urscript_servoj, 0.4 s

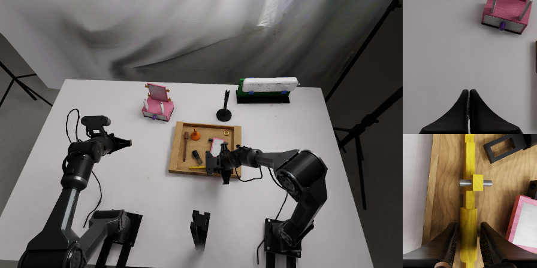R joints 39 104 -45 14 15 -69, 257 -62 23, 20 27 -94, 97 7 22, 22. L joints 11 58 -42 1 42 -2, 255 324 227, 62 6 -78, 10 -100 -1, 0. Camera -119 -6 930, 51 2 -86, 5 -100 0
servoj([0.6840, 1.8087, -0.7810, 0.2379, 0.2590, -1.2033]) # right
rq_move(198) # right
servoj([0.1955, 1.0057, -0.7298, 0.0162, 0.7296, -0.0283]) # left
rq_move(255) # left

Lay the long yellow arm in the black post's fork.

servoj([0.6790, 1.8113, -0.7857, 0.2558, 0.2664, -1.2294]) # right
rq_move(255) # right
